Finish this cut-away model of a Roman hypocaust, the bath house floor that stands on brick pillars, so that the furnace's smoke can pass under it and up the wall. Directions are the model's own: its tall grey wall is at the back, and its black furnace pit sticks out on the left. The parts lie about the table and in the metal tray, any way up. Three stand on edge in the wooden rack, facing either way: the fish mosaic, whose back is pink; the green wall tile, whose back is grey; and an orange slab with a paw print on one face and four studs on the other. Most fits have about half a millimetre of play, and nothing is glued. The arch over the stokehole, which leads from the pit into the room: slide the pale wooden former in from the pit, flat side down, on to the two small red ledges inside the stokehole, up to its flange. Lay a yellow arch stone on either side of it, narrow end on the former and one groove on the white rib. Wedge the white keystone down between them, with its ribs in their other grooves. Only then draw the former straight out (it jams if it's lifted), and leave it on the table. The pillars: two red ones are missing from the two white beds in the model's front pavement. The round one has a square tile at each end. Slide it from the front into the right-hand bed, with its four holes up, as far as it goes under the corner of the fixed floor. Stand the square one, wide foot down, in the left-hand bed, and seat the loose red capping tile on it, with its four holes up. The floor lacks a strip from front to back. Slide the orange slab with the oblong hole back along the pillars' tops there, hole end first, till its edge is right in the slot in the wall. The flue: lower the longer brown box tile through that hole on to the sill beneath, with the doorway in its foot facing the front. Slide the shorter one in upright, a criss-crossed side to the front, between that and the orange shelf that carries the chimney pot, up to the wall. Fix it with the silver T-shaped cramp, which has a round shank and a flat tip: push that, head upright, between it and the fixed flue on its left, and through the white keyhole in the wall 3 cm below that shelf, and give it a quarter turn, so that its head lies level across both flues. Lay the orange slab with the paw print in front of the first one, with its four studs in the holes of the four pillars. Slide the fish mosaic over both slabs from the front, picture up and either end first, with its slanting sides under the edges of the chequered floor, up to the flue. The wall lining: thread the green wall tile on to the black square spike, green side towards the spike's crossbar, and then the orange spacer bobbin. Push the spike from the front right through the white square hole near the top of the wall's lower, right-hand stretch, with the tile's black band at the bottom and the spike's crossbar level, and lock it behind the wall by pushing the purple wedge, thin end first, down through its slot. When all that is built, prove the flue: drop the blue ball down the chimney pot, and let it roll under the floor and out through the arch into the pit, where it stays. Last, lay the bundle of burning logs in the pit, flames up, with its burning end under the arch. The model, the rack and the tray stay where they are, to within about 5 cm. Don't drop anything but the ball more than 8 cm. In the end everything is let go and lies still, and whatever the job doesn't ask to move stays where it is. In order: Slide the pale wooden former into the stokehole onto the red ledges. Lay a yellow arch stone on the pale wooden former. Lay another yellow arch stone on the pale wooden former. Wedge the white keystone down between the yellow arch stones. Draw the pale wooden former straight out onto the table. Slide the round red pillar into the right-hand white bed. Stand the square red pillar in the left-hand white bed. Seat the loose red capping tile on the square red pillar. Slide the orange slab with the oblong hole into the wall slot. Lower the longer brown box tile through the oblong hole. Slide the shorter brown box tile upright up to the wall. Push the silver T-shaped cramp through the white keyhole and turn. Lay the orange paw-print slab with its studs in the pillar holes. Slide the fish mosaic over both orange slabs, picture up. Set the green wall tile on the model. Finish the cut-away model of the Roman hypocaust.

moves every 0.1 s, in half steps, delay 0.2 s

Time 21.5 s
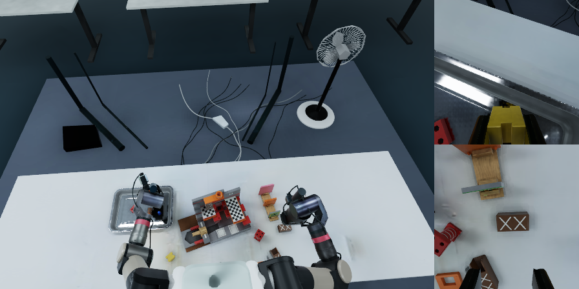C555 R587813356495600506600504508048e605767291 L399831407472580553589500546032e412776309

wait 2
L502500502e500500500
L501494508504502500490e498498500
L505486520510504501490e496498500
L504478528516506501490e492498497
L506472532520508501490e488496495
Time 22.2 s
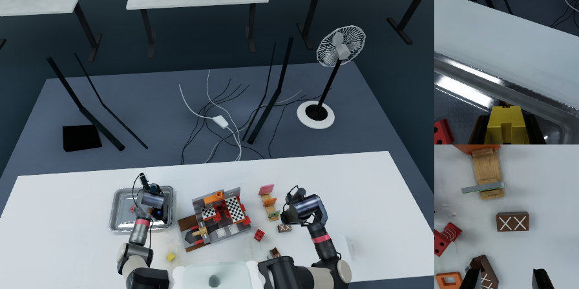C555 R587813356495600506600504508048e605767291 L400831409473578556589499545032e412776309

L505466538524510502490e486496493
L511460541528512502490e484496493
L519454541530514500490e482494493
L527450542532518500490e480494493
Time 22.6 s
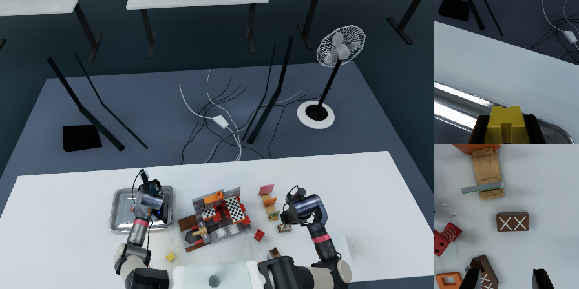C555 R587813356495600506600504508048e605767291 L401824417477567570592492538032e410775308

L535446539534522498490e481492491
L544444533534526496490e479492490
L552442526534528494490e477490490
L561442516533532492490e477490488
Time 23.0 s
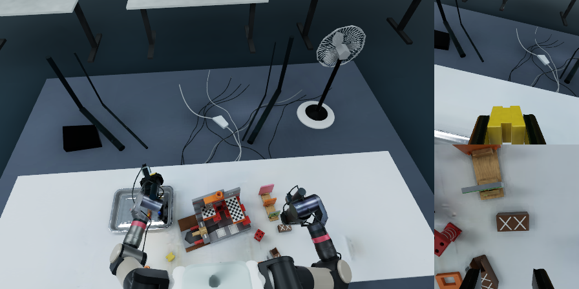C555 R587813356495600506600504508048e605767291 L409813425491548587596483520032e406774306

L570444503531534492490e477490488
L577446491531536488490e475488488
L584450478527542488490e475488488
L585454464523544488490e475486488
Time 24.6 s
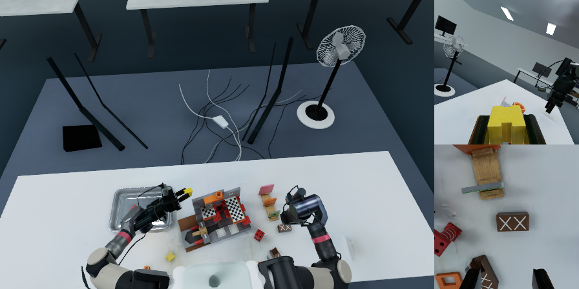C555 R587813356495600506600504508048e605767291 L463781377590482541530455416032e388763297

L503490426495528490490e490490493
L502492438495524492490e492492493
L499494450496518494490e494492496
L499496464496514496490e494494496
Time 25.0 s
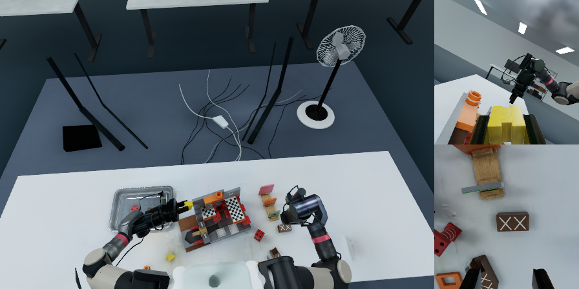C555 R587813356495600506600504508048e605767291 L464779362594476522508451413032e386761295

L499496480496508498490e498496498
L501498492e498498500
hold
hold
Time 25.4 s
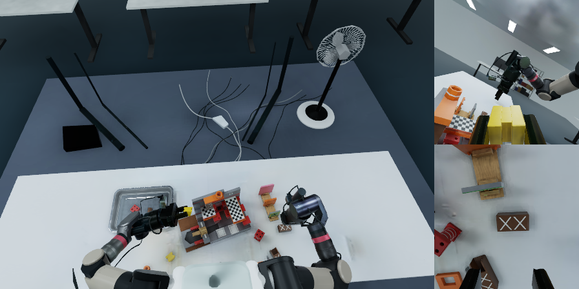C555 R587813356495600506600504508048e605767291 L463778357595474517501449414032e385760295

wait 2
R482504505502496506500e496506504
R433510515502484522500e479520513
R366512531507466543500e458540527
R303500540514452559500e437552542
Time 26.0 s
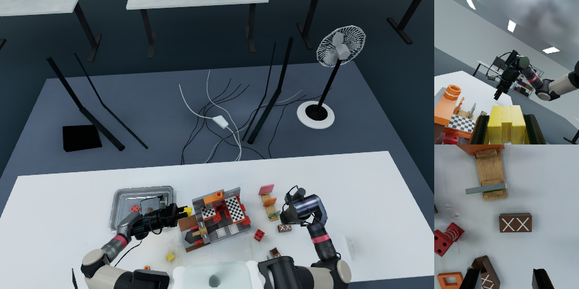C555 R581814357488599506599511513048e602769293 L464778357595474517501449414032e385760295

R255476541521444572500e416556550
R227442535528438580500e400554559
R220406521534436585500e389544564
R233376501534440581500e385530562
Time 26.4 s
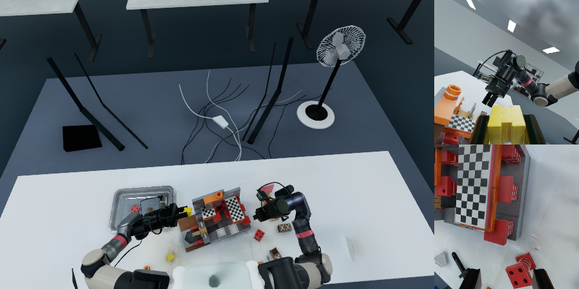C555 R534810364440580505570549553048e587778302 L464778357595474517501449414032e385760295

R265362482533446574500e388518556
R308366469530456564500e398508547
R362392466521468550500e422500533
R417430476512480529500e450498521
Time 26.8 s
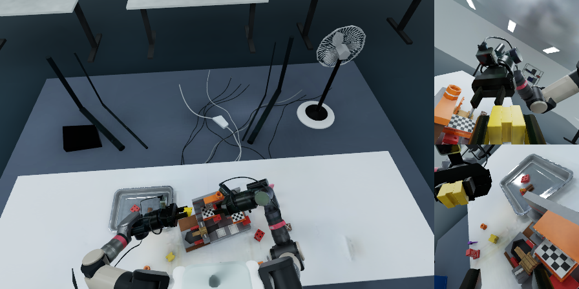C555 R486784362408538489513554583048e568783312 L464778357595474517501449414032e385760295

R468472492505492510500e479498509
R492494499
R500500500
hold
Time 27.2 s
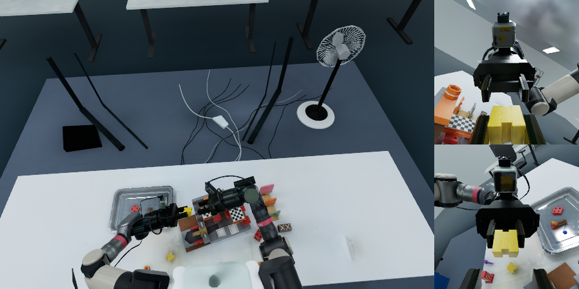C555 R476775359405527483499550586048e559783315 L464778357595474517501449414032e385760295

hold
R490500497
R480502497
R476502494
R482502497e512494507
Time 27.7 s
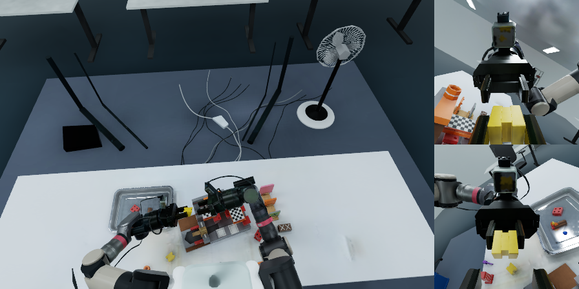C555 R474775358405527483499550586048e559783315 L464778357595474517501449414032e385760295

R484502497e517492509
R488506497498500500500
R486504497
R486502497
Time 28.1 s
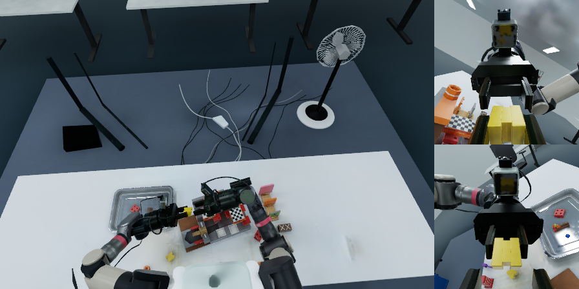C555 R471776358405527483499551586048e560783316 L464778357595474517501449414032e385760295

R488502497e510494507
R488502499e513492509
R494504500
R494502498
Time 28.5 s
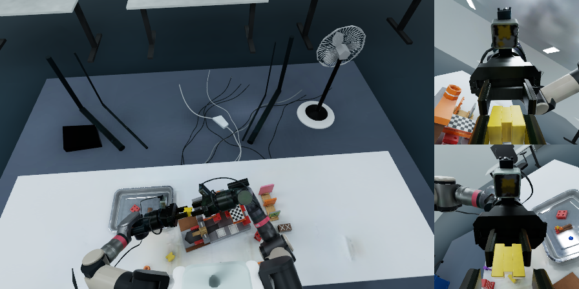C555 R468776357405526483498551586048e560782317 L464778357595474517501449414032e385760295

R494502500
R492502499
R492500499
R492500497e510494507
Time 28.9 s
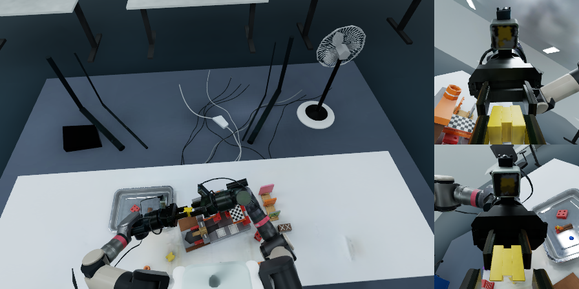C555 R467777357405526483499551586048e561782317 L464778357595474517501449414032e385760295

R494502500e514492507
R496504500
R496502500
R496500500
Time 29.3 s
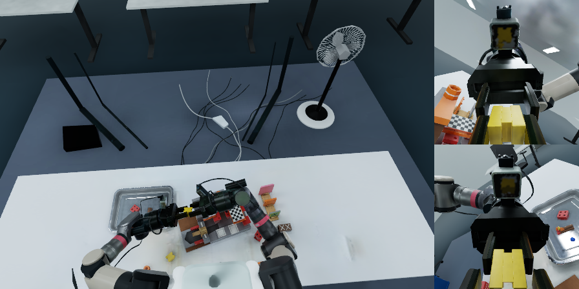C555 R466777357405526483498551586048e561781318 L464778357595474517501449414032e385760295

R494500500
R494502500
R494502500
R494502500
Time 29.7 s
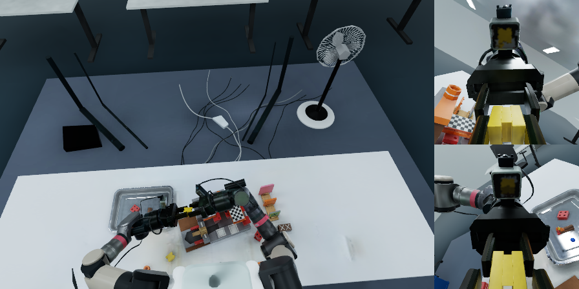C555 R465777357405526483498551586048e561781318 L464778357595474517501449414032e385760295

R494500498500500502500e508494505
R494502498e510494507
R500504500500500500460
R500500502500500500460
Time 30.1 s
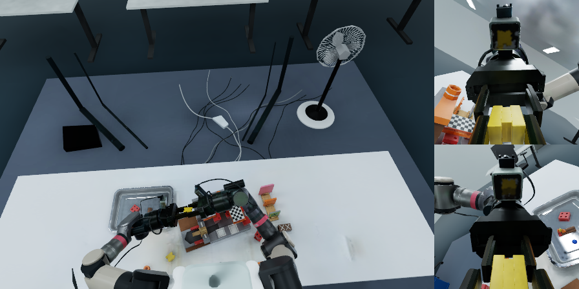C555 R464777356405525483498551586048e561781319 L464778357595474517501449414032e385760295

R500500502500500500466
R500500500500500500469
R500500500500500500469
R500500500500500500469
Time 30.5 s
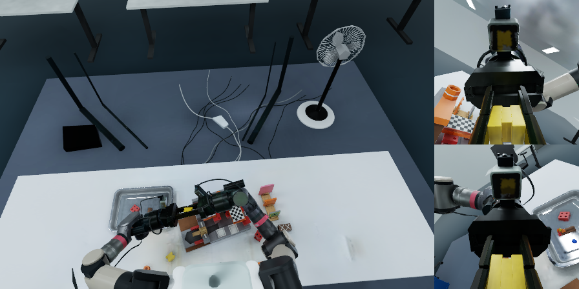C555 R464777357405525483498551586032e562780319 L464778357595474517501449414032e385760295

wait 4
L500500500500500500514
L500500500500500500511
L500500500500500500509
hold
hold
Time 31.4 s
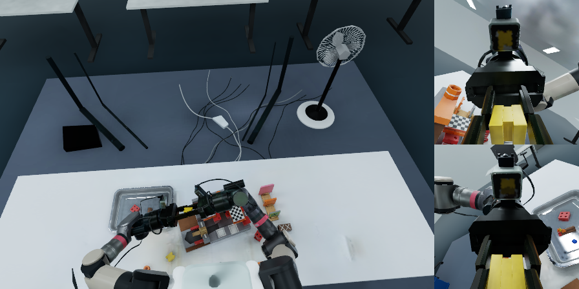C555 R464777357405525483498551586032e562780319 L463778357595474517502449414042e385760294

hold
L486504497e498498500
L458512493e494492496
L448514492e492492495
L470508496e496494496
L492502499
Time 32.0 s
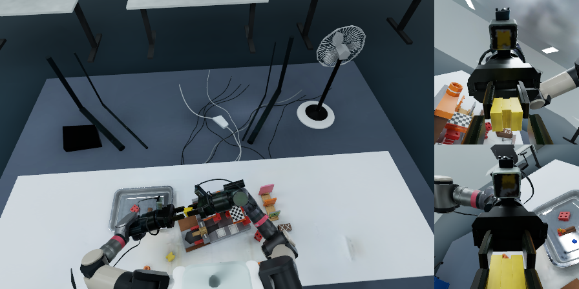C555 R464777357405525483498551586032e562780319 L457779356595474517501449414042e385759294

hold
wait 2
L482506497e500498500
L447514490e496496498
L437516490e496496496
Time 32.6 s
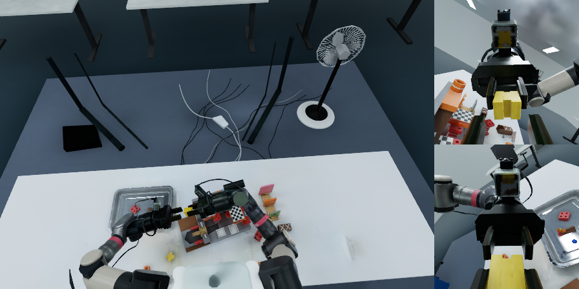C555 R464777357405525483498551586032e562780319 L455780355595474516501449414042e384759294

L464510495e498498498
L490504499
hold
hold
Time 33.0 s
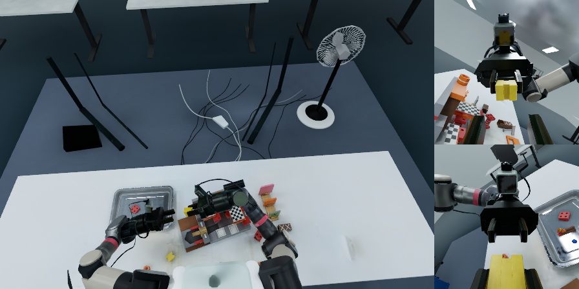C555 R464777357405525483498551586032e562780319 L447782354595474517501449414042e384758293

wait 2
R498504496498498496490e500500502
R495518484497498490490e498500502
R492536469495496480490e496502498
R493554455494494472490e494504498
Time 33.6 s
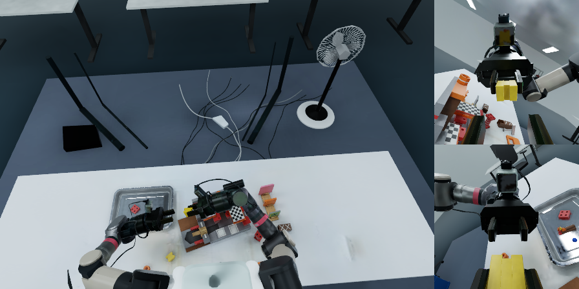C555 R463779355406528482499552585032e562780319 L447782354595474517501449414042e384758293

R494566447495494464490e492504497
R498574444495498458490e490504495
R504576444495502454490e488504495
R512578447498506450490e488506495
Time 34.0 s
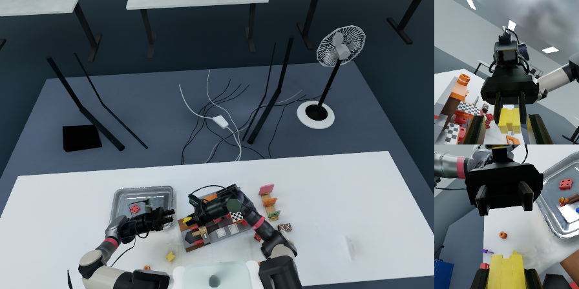C555 R462792346417551479512554583032e560781319 L447782354595474517501449414042e384758293

R517574455501512450490e488506495
R520564465505518454490e488506495
R524552474509524459490e488506493
R525540482513528463490e488506493
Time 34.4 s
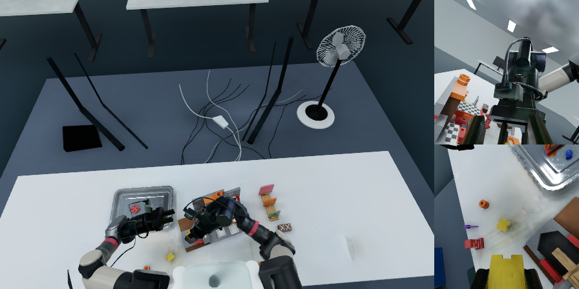C555 R466808338439578486539545580032e558782318 L447782354595474517501449414042e384758293

R523528488514530469490e488506493
R523518494516532477490e490504495
R518508497517530483490e492504495
R516502499515526489490e492504495
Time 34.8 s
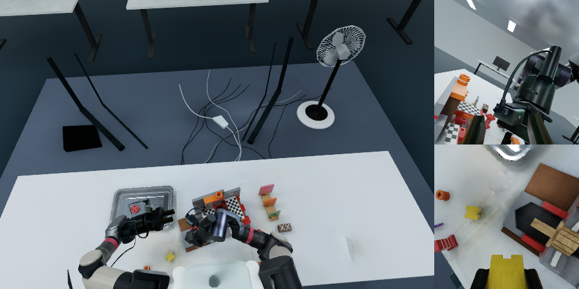C555 R472814336457590507565525571032e556783317 L447782354595474517501449414042e384758293

R510496501512522495490e492504495
R508496501508518497490e494502496
R506498496504510498490e496502498
Re498500500
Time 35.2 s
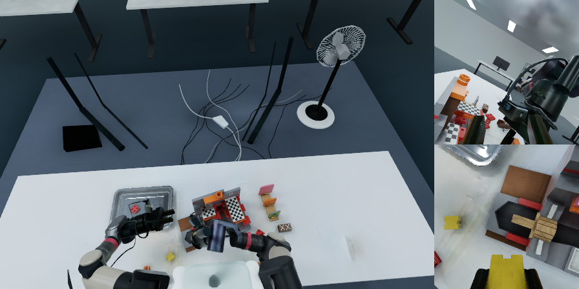C555 R474814337465591522578515560032e555783316 L447782354595474517501449414042e384758293

hold
hold
hold
hold
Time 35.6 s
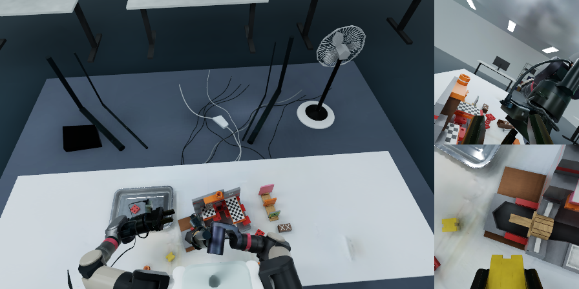C555 R475814336465591524579515560032e555783316 L447782354595474517501449414042e384758293

R499510510502506498490e498500500
R502530534510520497490e498500500
R502550560522534498490e498500500
R507560577532536498490e500500500
R513556577536532499490e502500502
R512544563532522500490e502498502
